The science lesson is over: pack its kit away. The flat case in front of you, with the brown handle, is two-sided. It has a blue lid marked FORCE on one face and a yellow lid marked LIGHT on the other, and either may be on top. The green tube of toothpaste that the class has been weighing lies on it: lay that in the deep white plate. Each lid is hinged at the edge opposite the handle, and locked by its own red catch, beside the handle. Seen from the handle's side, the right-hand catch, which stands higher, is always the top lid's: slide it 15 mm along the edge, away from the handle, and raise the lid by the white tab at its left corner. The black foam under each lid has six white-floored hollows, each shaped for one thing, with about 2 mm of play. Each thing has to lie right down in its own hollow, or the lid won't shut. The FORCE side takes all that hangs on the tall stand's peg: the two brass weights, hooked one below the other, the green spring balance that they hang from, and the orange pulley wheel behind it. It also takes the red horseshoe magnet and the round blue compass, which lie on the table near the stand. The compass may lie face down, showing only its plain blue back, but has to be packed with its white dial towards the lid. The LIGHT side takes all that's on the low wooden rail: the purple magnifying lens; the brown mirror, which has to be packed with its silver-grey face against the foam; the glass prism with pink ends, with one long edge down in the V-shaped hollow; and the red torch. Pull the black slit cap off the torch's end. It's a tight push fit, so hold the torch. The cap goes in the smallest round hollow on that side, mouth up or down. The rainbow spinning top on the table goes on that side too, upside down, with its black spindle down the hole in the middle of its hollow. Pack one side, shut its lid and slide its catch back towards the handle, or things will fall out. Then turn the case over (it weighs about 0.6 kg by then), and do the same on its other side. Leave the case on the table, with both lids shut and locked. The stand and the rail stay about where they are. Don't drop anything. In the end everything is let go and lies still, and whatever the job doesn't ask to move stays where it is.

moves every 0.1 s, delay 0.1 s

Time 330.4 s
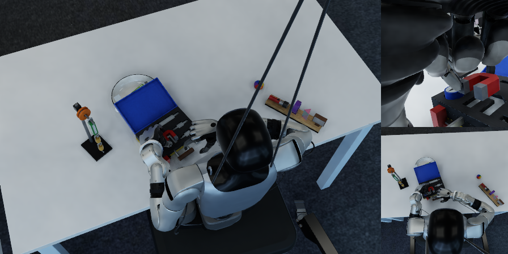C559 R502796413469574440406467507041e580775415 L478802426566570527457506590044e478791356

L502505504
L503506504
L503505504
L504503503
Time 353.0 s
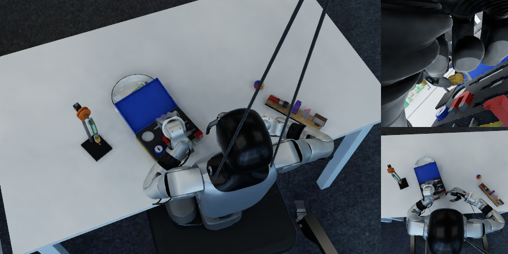C559 R518790421439527426422465552042e594771405 L490797433545589504459517590015e473786379

L519504505501491483490
L516507505500490488490
L509510505500490498490
L505510505500491504490
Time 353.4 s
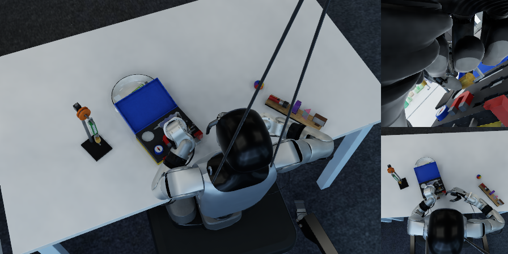C559 R518790421439527426422465552042e594771405 L494800434560579511451526583015e478788380

L504509504499493507490
L506505503500497505490
L506503502501499503490
L507503502501500502490
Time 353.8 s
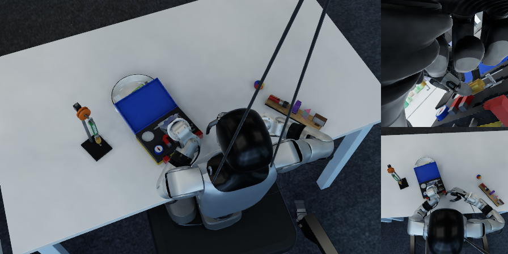C559 R518790421439527426422465552042e594771405 L493804435554583514441525577015e482789381

L507505502
L507506501501501502490
L508504501
L510500501
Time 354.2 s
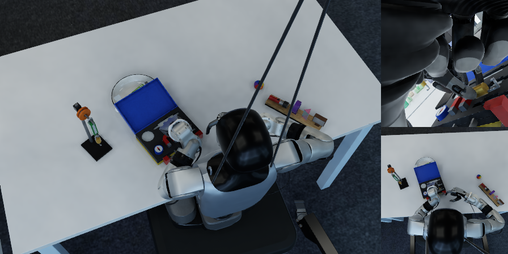C559 R518790421439527426422465552042e594771405 L493806436551584516439523575015e482789380

L510498501
L510498500
L509497500
L509497501
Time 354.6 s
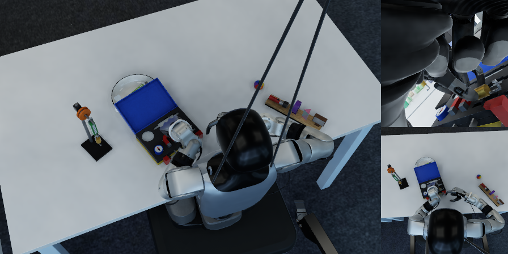C559 R518790421438527426422465552042e594771405 L493807436551585515439523576015e483789380

L507497501
L504498501
L502498501
hold
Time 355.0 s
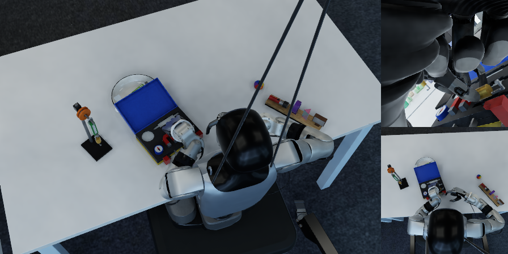C559 R518790421438527426422465552042e594771405 L495806436552584515440523577015e483789380

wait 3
L501502499499500500490
L501504497498501501490
L500505497
L500506497
L499506498
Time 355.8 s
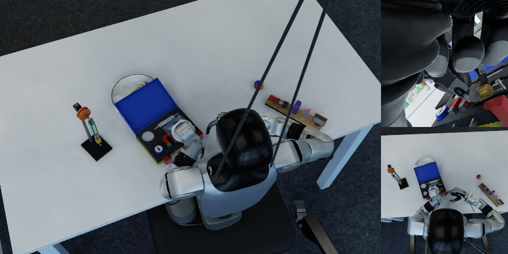C559 R518790421438527426422465552042e594771405 L496806436551585515441522578015e484789380

L499506498
L500506498
L500507498
L500506498
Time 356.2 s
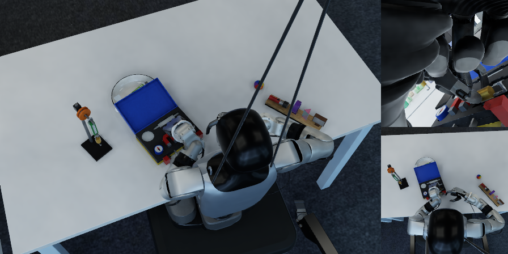C559 R518790421438527426422465552042e594771405 L495807436551585515441522578015e484789380

L500504498
L500503498
L500503498
L500503498
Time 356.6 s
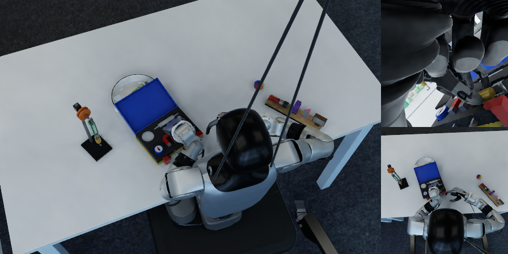C559 R518790421438527426422465552042e594771405 L495808436551585514441522578015e484789380

L500502499
hold
hold
L500498499500500500519
L500496499500500500519
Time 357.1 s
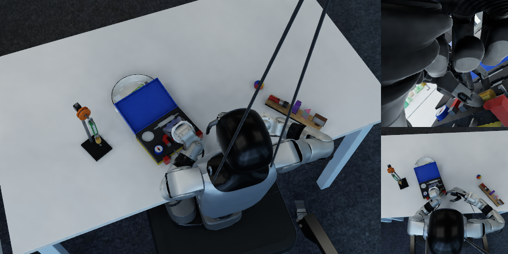C559 R518790421438527426422465552042e594771405 L495808435551585514441523577015e484790380

L500496500500500500513
L499499501500500501505
L498500501
L498500500
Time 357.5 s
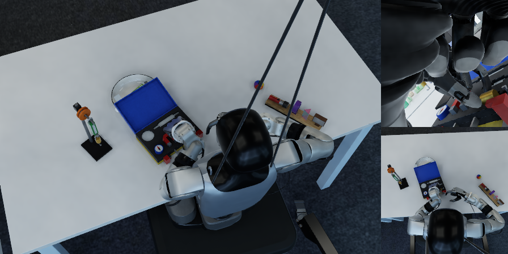C559 R518790421438527426422465552042e594771405 L496807435552584513442524578025e484789380

L498500501
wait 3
L498500500
L498500501
L498495501
L498491501
L498487500501500500500
L499484501503500499500
L500481500508504497500
